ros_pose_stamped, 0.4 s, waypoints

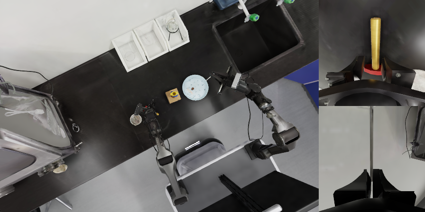R 558 -157 338, 78 63 1, -63 78 1, 2. L 566 233 19, 27 -3 -96, -63 75 -20, 31. Camera 461 208 1237, 8 -4 -100, -45 -89 0
right_pose: {position: {x: 0.5578, y: -0.1573, z: 0.3382}, orientation: {x: -0.234, y: 0.664, z: 0.241, w: 0.668}}
right_gripper: {position: 0.0020}
left_pose: {position: {x: 0.5661, y: 0.2330, z: 0.0194}, orientation: {x: -0.348, y: 0.927, z: -0.064, w: 0.120}}
left_gripper: {position: 0.0308}

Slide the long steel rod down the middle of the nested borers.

right_pose: {position: {x: 0.5578, y: -0.1572, z: 0.3381}, orientation: {x: -0.234, y: 0.664, z: 0.240, w: 0.668}}
right_gripper: {position: 0.0000}
left_pose: {position: {x: 0.5663, y: 0.2377, z: 0.0100}, orientation: {x: -0.353, y: 0.927, z: -0.059, w: 0.116}}
left_gripper: {position: 0.0000}
